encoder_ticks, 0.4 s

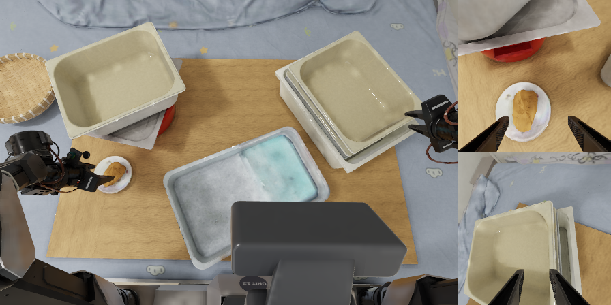R joints -14 91 -82 32 10 54, 406 -392 259, 52 1 -86, -76 -45 -46, 28. L joints 29 96 -56 23 -25 53, 309 413 133, 25 -19 -95, -48 -87 5, 63. Camera 178 52 763, 29 0 -96, -1 -100 0
1891,3078,1116,2410,2166,2665,28,2374,3142,1412,2314,1761,2654,63

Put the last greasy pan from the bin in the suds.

1891,3089,1124,2430,2157,2663,27,2484,3132,1131,2544,1642,2405,64
